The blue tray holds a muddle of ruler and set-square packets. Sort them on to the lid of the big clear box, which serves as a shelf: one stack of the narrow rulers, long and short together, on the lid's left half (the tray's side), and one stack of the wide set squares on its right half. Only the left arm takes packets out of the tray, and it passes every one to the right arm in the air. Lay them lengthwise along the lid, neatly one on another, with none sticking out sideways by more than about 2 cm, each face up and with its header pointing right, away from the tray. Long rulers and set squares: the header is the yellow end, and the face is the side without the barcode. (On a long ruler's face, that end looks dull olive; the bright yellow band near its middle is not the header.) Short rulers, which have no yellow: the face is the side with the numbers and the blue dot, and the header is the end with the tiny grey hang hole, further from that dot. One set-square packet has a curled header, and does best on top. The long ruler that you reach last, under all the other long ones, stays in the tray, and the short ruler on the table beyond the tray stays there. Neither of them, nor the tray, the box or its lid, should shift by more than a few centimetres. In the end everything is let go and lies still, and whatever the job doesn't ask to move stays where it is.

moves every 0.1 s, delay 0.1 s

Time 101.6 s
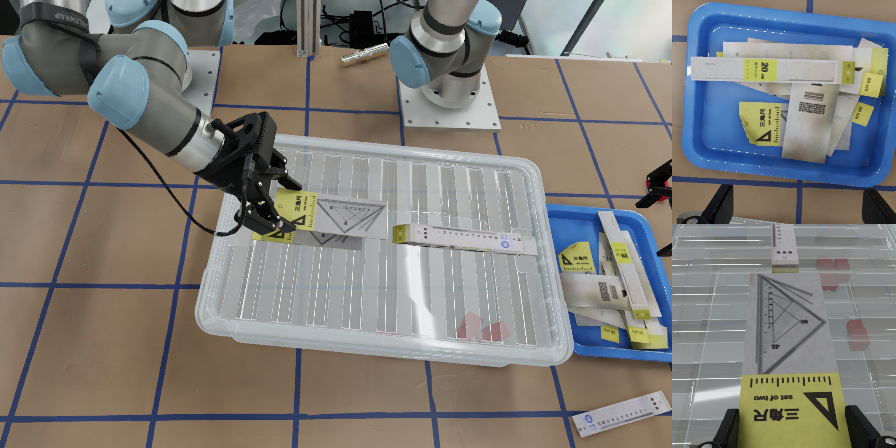C561 R490657340566575495492500400074 L642654335500600500503500400087

R481505500
R490502500
R495501500
R498500501
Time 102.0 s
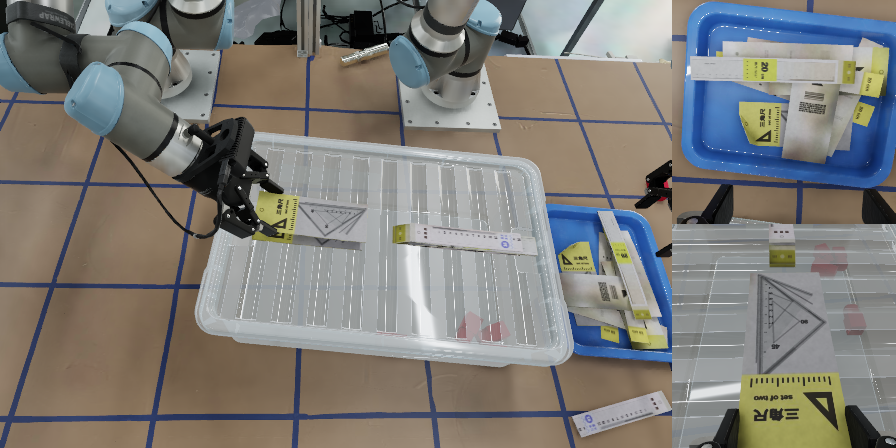C561 R487658340566575495492500400074 L642655335500600500503500400087

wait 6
R500501499 L504501502500496500500
R500503499 L508502504500492500500
R500506499 L521514509500475500464
R500509499 L532525514501458500464
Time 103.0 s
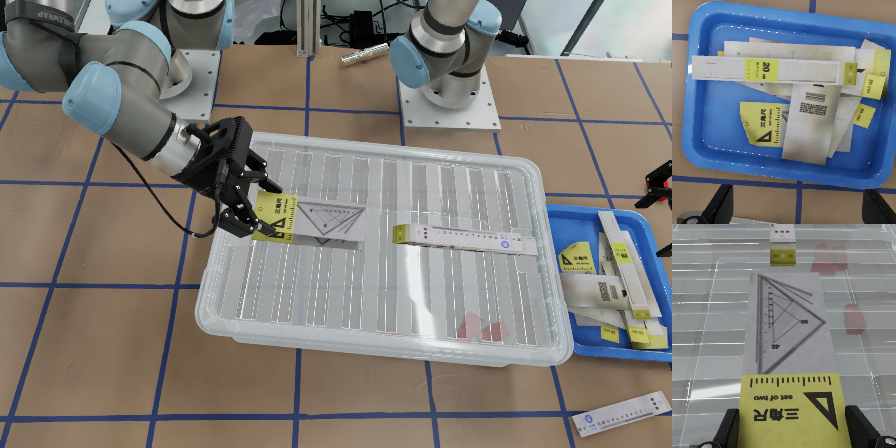C561 R487658340566575495492500400074 L644656336500600500511500401087

R500513500 L542541519501442500464
R499514500 L549553522501430499490
R499513500 L552562523501422499475
R499511500 L553567524501418499489
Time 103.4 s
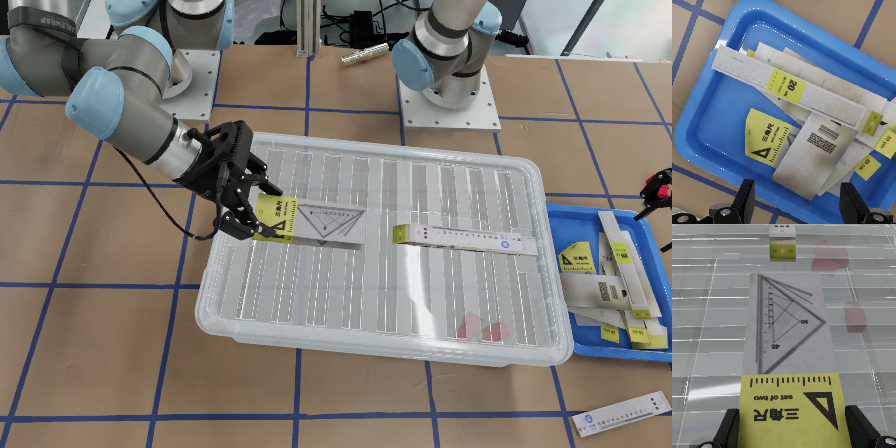C561 R487661340566575495492500400074 L655667340500600501561501421051

R500508500 L544570520501417498500
R500506499 L535571517501417498500
R500504499500499500514 L523567511501430498500
R500503499500499500514 L514562507500442499500
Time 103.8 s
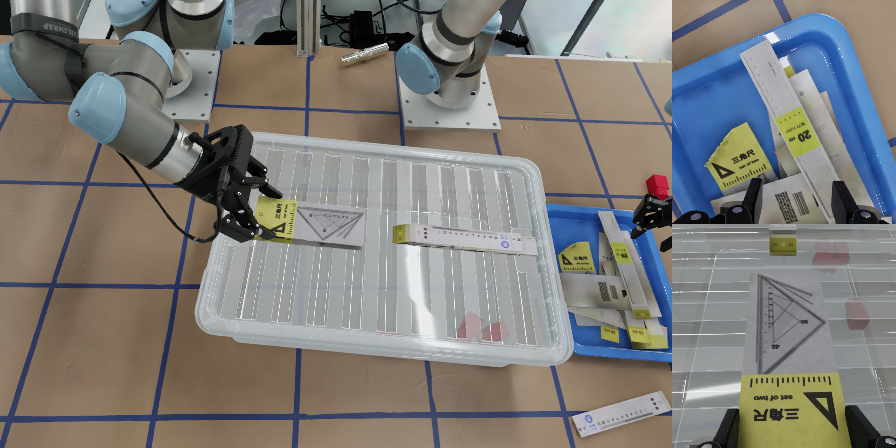C561 R487662340566575495492500400074 L664682344501600502595500469051

R500502500500499500514 L508547504500461499500
R500502500500500500514 L504533503500476499500
R500501499500500500512 L502520502500487500500
L501511501500494500500
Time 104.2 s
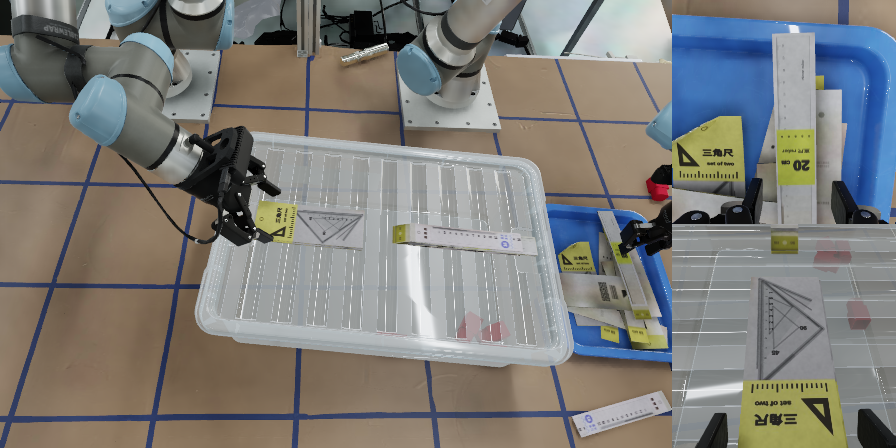C561 R487663340566575495493500400087 L666693345501600502600499501051

L501505501
L500503500
L500501500
hold
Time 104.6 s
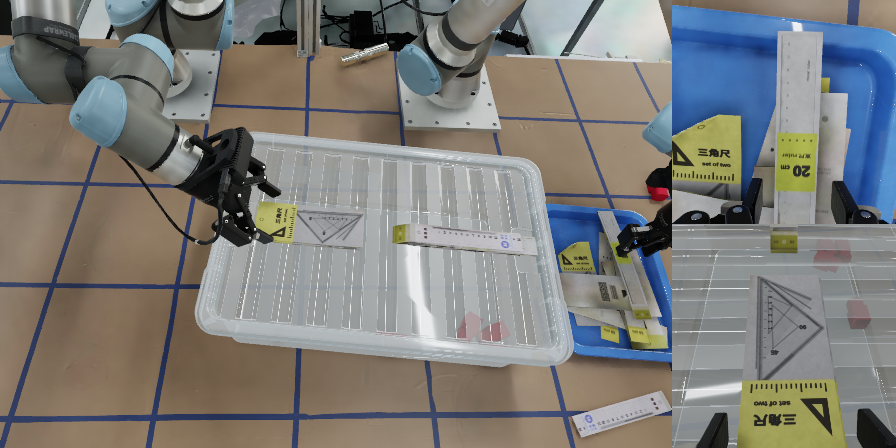C561 R487663340566575495493500400087 L666694345501600502600499503051

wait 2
R500498501 L500502500
R500496501 L500504500
R500489501 L500509500501500500500
R500482501 L500513500
R499475500 L500517500
R497470500 L500519500
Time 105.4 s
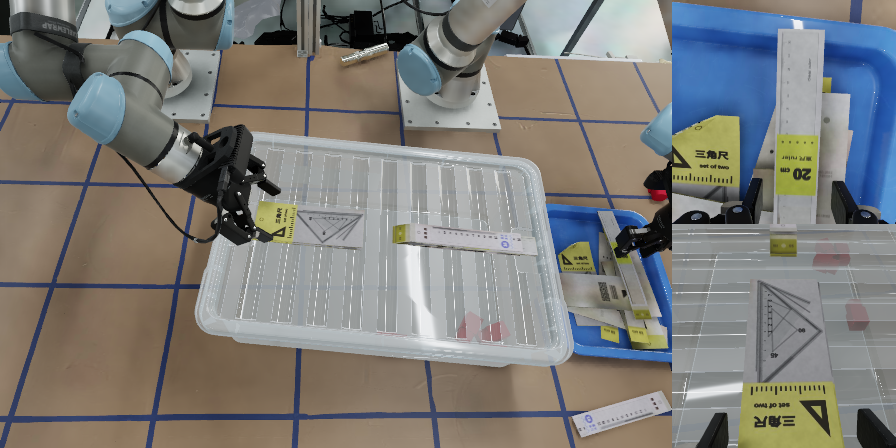C561 R487659340566575495493500400087 L666697345500600503600499503051

R496467500 L500517500
R495466501 L500514500
R494466501 L500509500
R494466501 L500506500
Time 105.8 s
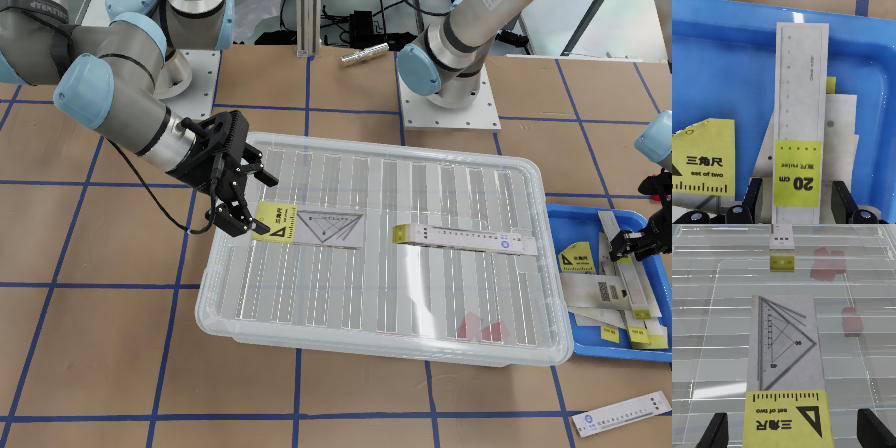C561 R485652340566575495493500400087 L666700345500600503600499503051

R495473501 L500503500501500499472
R496479501 L500501500501500499472
R497486501 L500501500501500500472
R498492501
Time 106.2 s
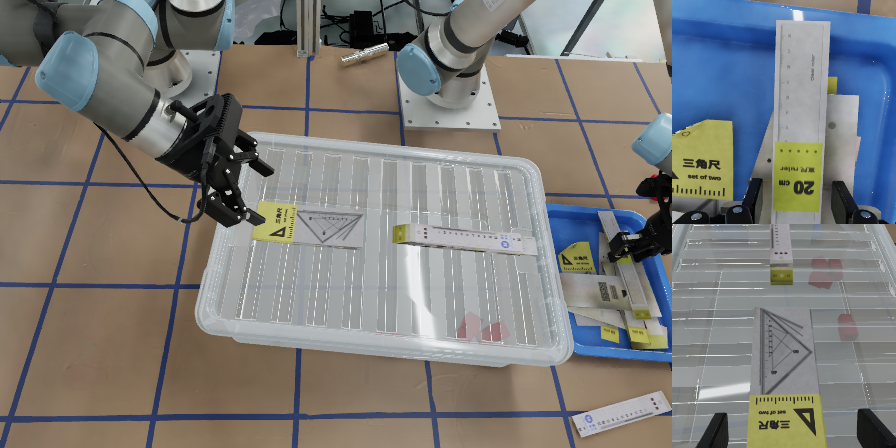C561 R484646340566575495493500400087 L666701345501600504600499503037

R499495501 L500500500500500500484
R500497501 L500499500500500500489
R500498501 L500499500500500500489
L500499500500500500489
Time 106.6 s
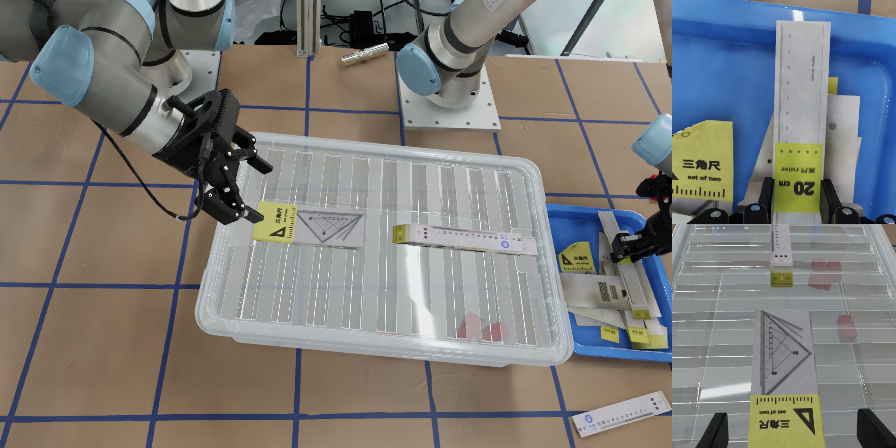C561 R484645340566575495493500400087 L666701345501600504600499503034

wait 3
R500494500 L500495500
R500489500 L500491500
R504473500500499500472 L500471500
R507460500500499499472 L500453500
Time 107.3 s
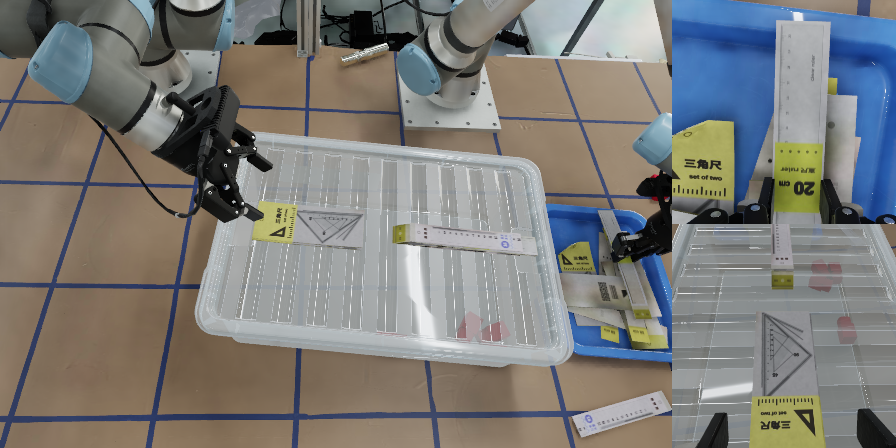C561 R484642340566575495493500400087 L666698345501600504600499503034

R526448502501495497472 L500431500500502500490
R544441504501491494490 L499414500499504500490
R568441506501491494481 L487403500499518501490
R587445508500492495495 L476396501499532501490
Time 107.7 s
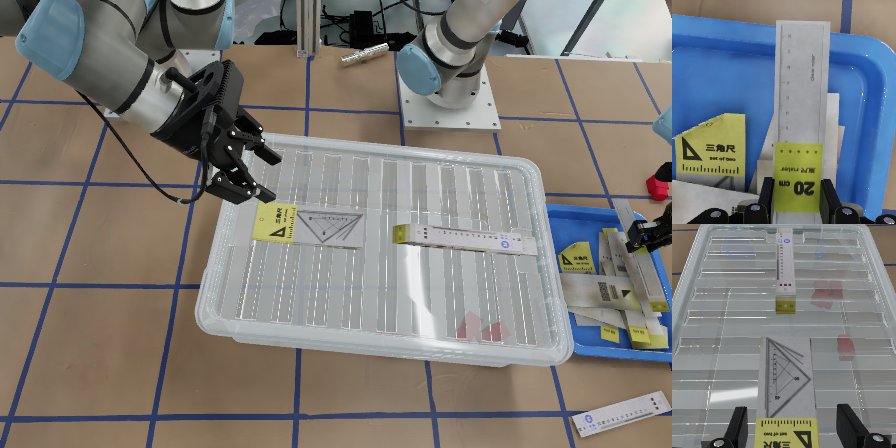C561 R493629341569572499498500400059 L665680345501600504600499498034

R600460509500494497500 L451393502499551502490
R609474510500497498500 L430391503499565502490
R613486510 L412394504498575502490
R615494510 L400397504498580503490
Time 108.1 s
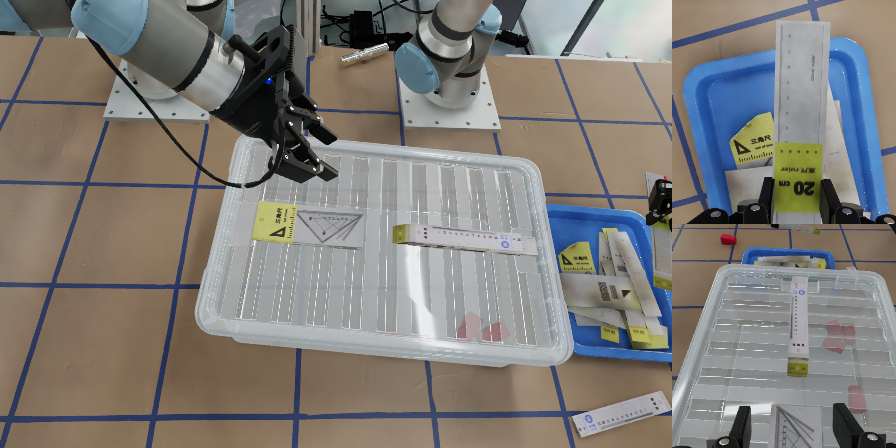C561 R518621343570571501502500400059 L650654345500600502587501451034

R616498510 L394416505498583502490
R617500510 L391434505498584502490
R610501509 L389457505498576502490
R603502509 L389475505498567501490
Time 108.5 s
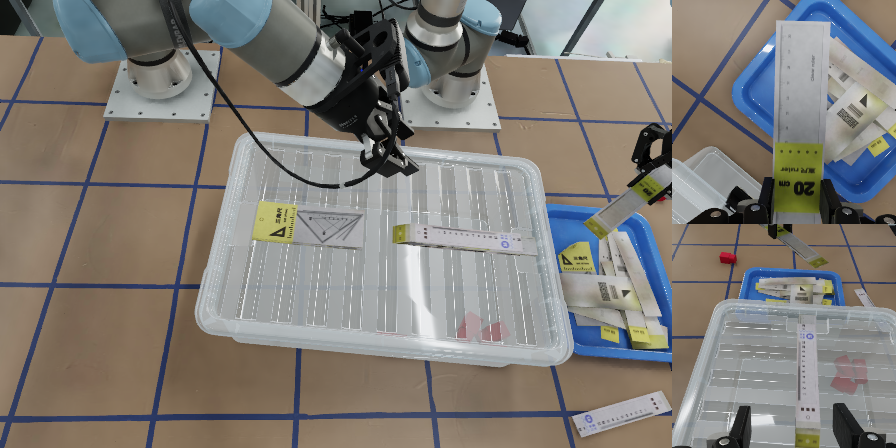C561 R545620345571571501502500400059 L624636346500600501536501407034

R581503507 L398487505498548501490
R561503506 L407495505499531501490
R539503504 L431498504499518501490
R523503503 L451500503500509501490
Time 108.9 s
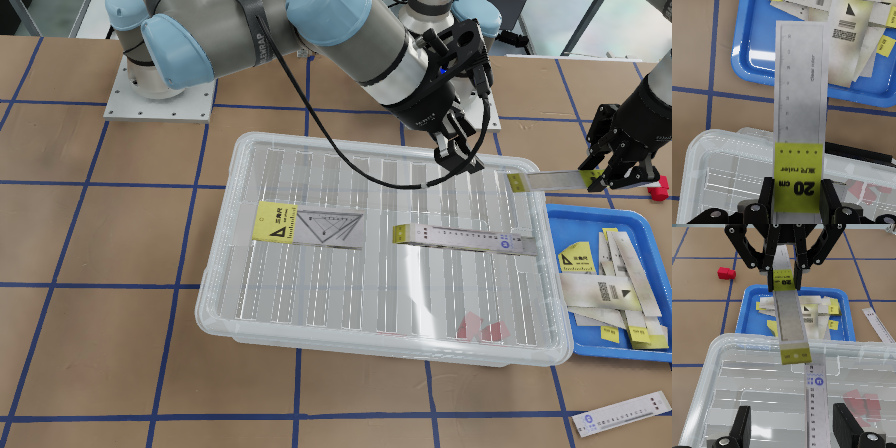C561 R561620346571571501502500400059 L604634347499600500506500400034

R512503501 L471501502500504500490
R506503501 L484501502
R503503500 L492501501
R502503500 L496501501
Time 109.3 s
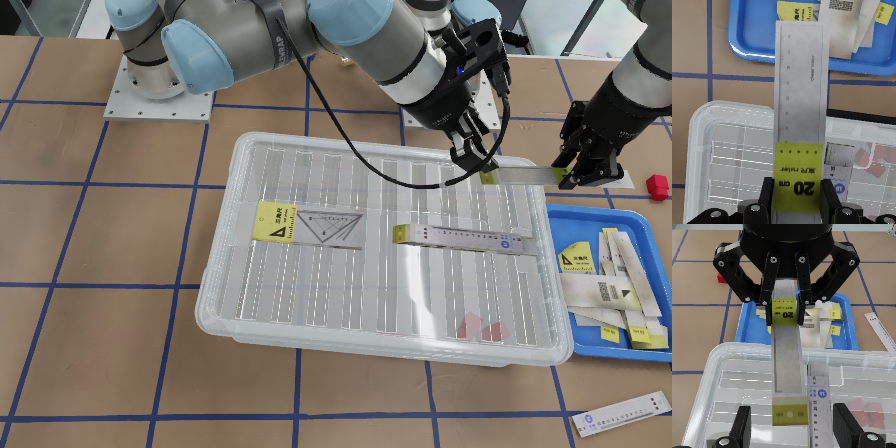C561 R563620346571571501502500400059 L597634347499600500503500400034

R502502500 L498501500
R501502500
hold
hold
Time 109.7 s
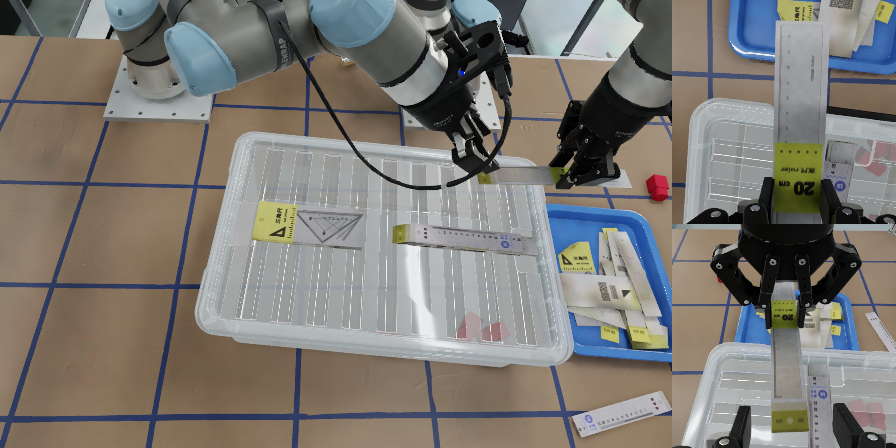C561 R564620346571571501502500400059 L597634347499600499503500400034

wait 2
R503501500
R506503500
R514509500501499499500
R522515500
R528521500
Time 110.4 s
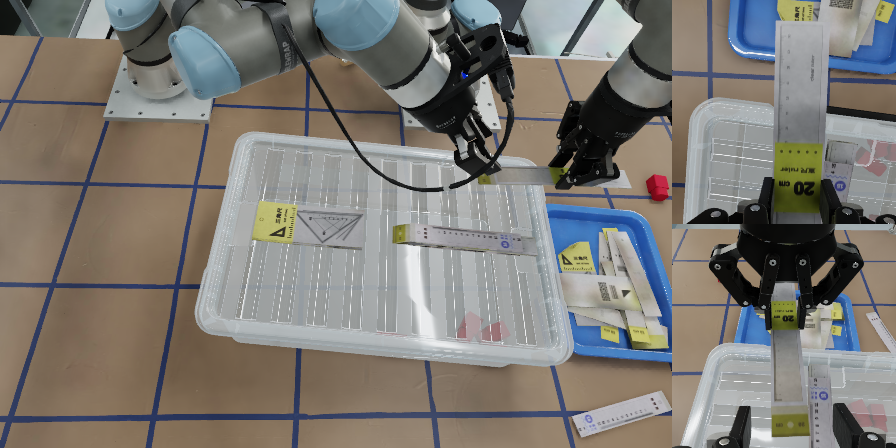C561 R567623346571571502502500400059 L597634347499600499503499400034

R532526500
R533528501
R533530501
R527525501
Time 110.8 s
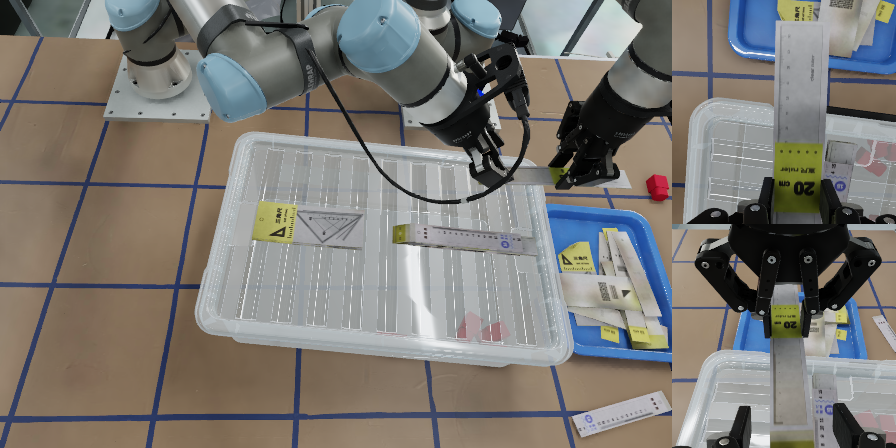C561 R573628346571570503503501400059 L597634347499600500503500400034

R521520501
R514513500
R509508500
R505505500500500500463
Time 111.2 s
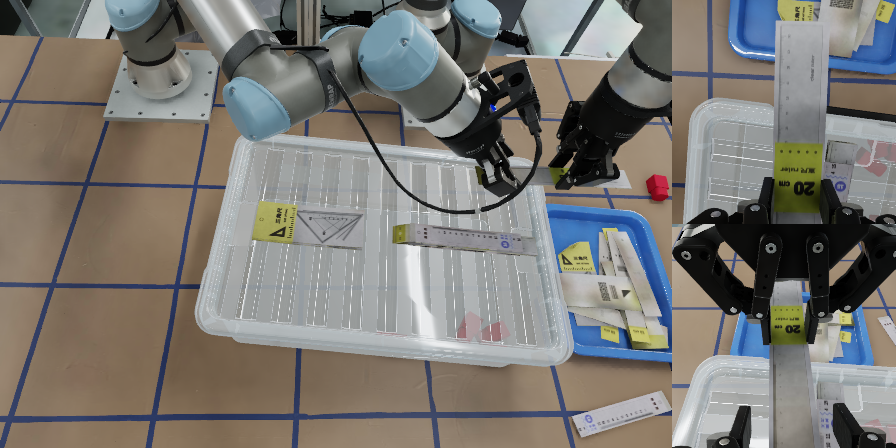C561 R578633347571570503503501400059 L597634347499600500503500400034

R503503500500500500463
R502501500500500500463
hold
R501500500500500500473
